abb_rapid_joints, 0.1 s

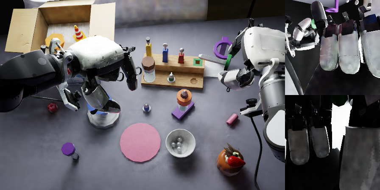R joints -26 -55 43 -104 -61 71, 497 -143 170, 47 72 -51, -88 38 -29, 37, tips 40 102 69, 43 40 74, 22 73 5, 37 71 -9, 48 71 -25. L joints 15 -54 62 -71 12 117, 430 78 159, -47 -73 -50, 84 -54 1, 42, tips 44 -105 71, 44 -37 74, 22 -72 11, 34 -72 -3, 47 -70 -18. Camera 136 -7 712, 47 7 -88, 1 -100 -8
T_ROB_R: MoveAbsJ [-25.8,-55.3,42.5,-103.8,-61.5,71.5], vmax, fine, tool0;
T_ROB_R: g_MoveTo 36.5;
T_ROB_R: Set_thumb [39.7,101.5,68.5];
T_ROB_R: Set_index [43.0,39.9,73.9];
T_ROB_R: Set_middle [22.1,73.5,4.7];
T_ROB_R: Set_ring [36.7,71.4,-9.1];
T_ROB_R: Set_little [48.3,70.5,-25.3];
T_ROB_L: MoveAbsJ [15.1,-54.0,62.0,-71.5,12.3,116.6], vmax, fine, tool0;
T_ROB_L: g_MoveTo 41.6;
T_ROB_L: Set_thumb [44.0,-105.0,71.4];
T_ROB_L: Set_index [43.8,-37.5,74.5];
T_ROB_L: Set_middle [21.9,-72.3,10.9];
T_ROB_L: Set_ring [34.5,-71.7,-3.2];
T_ROB_L: Set_little [47.1,-70.1,-18.2];

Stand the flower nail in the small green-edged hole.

T_ROB_R: MoveAbsJ [-27.5,-61.0,40.3,-106.2,-69.7,72.3], vmax, fine, tool0;
T_ROB_R: g_MoveTo 23.1;
T_ROB_R: Set_thumb [39.7,101.6,68.5];
T_ROB_R: Set_index [43.0,39.9,74.0];
T_ROB_R: Set_little [48.3,70.5,-25.4];
T_ROB_L: MoveAbsJ [13.7,-54.9,58.3,-67.6,2.9,110.5], vmax, fine, tool0;
T_ROB_L: g_MoveTo 31.1;
T_ROB_L: Set_thumb [44.3,-101.0,70.6];
T_ROB_L: Set_index [43.9,-39.4,74.0];
